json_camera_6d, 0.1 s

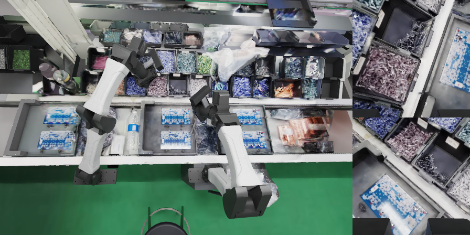R 93 -26 766, -54 -27 80, 72 -65 26, 9. L -151 -158 776, 36 19 91, 37 87 -32, 16. Camera 956, 6 -31 -95
{"right": {"position": [0.093, -0.026, 0.766], "rotation": [-0.446, -0.710, -0.544, 0.716, -0.648, 0.259], "gripper": 0.009}, "left": {"position": [-0.151, -0.158, 0.776], "rotation": [0.855, -0.454, -0.250, 0.368, 0.871, -0.324], "gripper": 0.016}}

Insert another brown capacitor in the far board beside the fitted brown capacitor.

{"right": {"position": [0.093, -0.026, 0.766], "rotation": [-0.446, -0.711, -0.543, 0.717, -0.648, 0.259], "gripper": 0.010}, "left": {"position": [-0.151, -0.157, 0.784], "rotation": [0.858, -0.455, -0.239, 0.367, 0.868, -0.334], "gripper": 0.016}}
